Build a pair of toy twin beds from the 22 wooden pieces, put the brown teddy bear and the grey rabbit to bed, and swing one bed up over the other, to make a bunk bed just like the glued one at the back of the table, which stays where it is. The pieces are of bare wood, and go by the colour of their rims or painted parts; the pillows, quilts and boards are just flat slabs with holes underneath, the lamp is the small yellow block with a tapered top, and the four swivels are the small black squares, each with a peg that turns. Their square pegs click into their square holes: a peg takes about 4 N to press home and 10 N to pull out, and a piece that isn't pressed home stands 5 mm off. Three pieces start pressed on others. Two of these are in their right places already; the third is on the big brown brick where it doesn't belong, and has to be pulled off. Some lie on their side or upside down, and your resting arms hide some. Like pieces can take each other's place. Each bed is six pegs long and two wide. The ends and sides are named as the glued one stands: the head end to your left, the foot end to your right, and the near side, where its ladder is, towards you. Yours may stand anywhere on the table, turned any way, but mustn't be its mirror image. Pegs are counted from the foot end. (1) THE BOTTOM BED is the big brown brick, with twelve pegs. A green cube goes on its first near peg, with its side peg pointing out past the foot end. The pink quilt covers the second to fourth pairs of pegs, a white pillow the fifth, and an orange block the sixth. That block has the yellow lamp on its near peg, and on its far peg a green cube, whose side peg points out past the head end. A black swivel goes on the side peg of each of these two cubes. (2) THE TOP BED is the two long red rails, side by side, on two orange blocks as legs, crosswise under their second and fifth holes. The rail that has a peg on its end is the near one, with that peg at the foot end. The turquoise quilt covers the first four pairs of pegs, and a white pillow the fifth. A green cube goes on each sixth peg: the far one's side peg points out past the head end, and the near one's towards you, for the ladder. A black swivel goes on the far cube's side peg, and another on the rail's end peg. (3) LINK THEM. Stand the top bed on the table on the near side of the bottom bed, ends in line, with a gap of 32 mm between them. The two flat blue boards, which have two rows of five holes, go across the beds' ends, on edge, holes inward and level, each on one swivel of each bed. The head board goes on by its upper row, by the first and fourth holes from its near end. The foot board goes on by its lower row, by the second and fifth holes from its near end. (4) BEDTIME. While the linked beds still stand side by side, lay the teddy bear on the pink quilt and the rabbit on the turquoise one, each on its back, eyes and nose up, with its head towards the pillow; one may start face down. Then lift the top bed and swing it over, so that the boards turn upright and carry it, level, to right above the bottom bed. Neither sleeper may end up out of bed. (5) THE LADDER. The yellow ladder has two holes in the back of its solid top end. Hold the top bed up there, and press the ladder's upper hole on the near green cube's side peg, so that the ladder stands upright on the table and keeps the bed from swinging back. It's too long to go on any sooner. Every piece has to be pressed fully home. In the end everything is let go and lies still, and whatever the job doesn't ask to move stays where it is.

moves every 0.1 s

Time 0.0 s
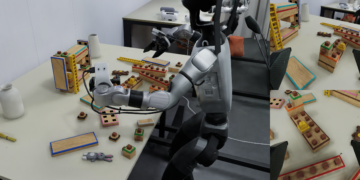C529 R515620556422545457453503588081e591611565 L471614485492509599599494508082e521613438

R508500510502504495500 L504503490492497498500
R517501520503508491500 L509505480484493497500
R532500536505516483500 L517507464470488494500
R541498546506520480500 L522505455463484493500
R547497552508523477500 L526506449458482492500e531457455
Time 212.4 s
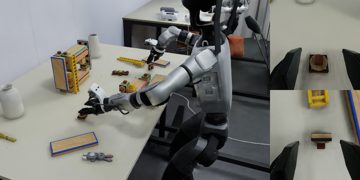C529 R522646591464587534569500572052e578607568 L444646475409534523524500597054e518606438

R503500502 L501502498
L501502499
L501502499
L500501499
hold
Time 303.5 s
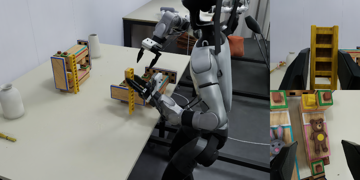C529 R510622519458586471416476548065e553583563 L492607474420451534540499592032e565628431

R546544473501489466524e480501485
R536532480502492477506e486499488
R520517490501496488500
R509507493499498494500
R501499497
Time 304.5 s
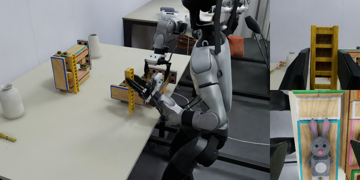C529 R521633513486594470408499540080e547584558 L492607474420451534540499592032e565628431

R500498498
hold
hold
hold
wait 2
R499506499
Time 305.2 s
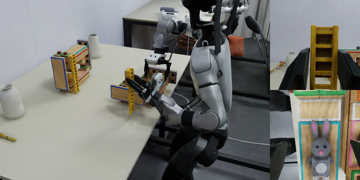C529 R521633512486594469408500540080e547585558 L492607474420451534540499592032e565628431

R499513498
R498521498
R496526500e499509499
R496522500e499505499
R497517500
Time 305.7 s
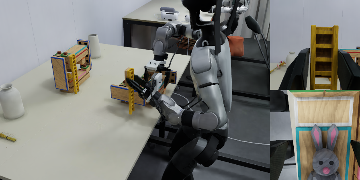C529 R521641511487594469408501540080e546588558 L492607474420451534540499592032e565628431

R497510501
R499507501
R499505502
R499503501
R499502501501500501460
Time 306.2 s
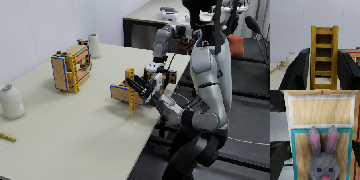C529 R521643511486594469408500540073e546589558 L492607474420451534540499592032e565628431

R500502501501500501460
R501502501501500500460
R501502501501500499460
R501502501501500500460
R502502500501499500460
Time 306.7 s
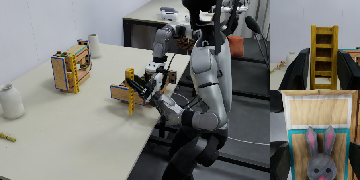C529 R520643511485594470408499540063e546588558 L492607474420451534540499592032e565628431

R500496499500499500490
R498491499499500501490
R495480499
R492469500
R488463502499500502490
R485463503
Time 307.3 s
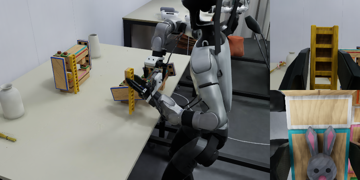C529 R519634512486594470408499539063e546583557 L492607474420451534540499592032e565628431

R481465506e504471497
R478467508e504472496
R474471510
R473475511
R469478513
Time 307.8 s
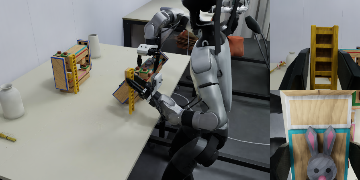C529 R511623515488594469408501539063e546573555 L492607474420451534540499592032e565628431

R467482515501500503490
R469488515501501503490
R470492515502501504490
R476496513502501503490
R482498510502501503490
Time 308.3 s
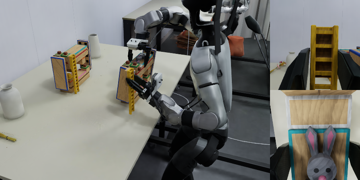C529 R501619519487594469408500539063e545571552 L492607474420451534540499592032e565628431

R489500507
R495501504
R497501503
R498501503
R498501503
R498501503
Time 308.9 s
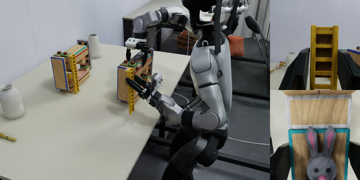C529 R499619520486594469408499539063e544571551 L492607474420451534540499592032e565628431

R498501502
R498501502
R499501502
hold
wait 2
L504489505501500499490
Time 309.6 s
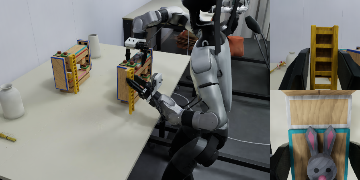C529 R498619520485594470408498540063e544571551 L492607474420451534540499592032e566628431

L508479511501500498490
L519471528501500496490
L527471541501500496490
L532495548500500499490
L533520549498500502490
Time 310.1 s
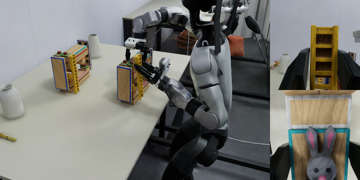C529 R498619520485594470408498540063e544571551 L501600487417453531538495592032e568631436

L526542543497501504490
L521547537497503506490
L510534525498503505490
L502520517500503503490
L500507509
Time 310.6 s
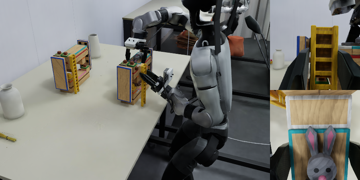C529 R498619520485594470408498540063e544571551 L505614498420450533538500592032e567635444

L501503506
L502501503
L502499503
L502499503
L502499503
